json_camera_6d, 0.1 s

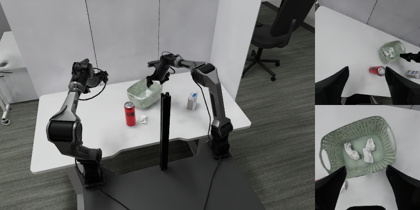R -16 -125 1434, -31 50 81, 84 -24 48, 84. L -284 -92 1129, -1 18 98, 85 -52 11, 75. Camera 1013, 0 -74 -67
{"right": {"position": [-0.016, -0.125, 1.434], "rotation": [-0.437, -0.830, 0.346, 0.843, -0.244, 0.479], "gripper": 0.084}, "left": {"position": [-0.284, -0.092, 1.129], "rotation": [-0.527, -0.837, 0.147, 0.850, -0.516, 0.109], "gripper": 0.075}}

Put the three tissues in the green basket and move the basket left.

{"right": {"position": [0.035, -0.133, 1.408], "rotation": [-0.173, -0.897, 0.407, 0.964, -0.070, 0.255], "gripper": 0.085}, "left": {"position": [-0.252, -0.119, 1.195], "rotation": [-0.613, -0.752, 0.242, 0.790, -0.583, 0.188], "gripper": 0.067}}
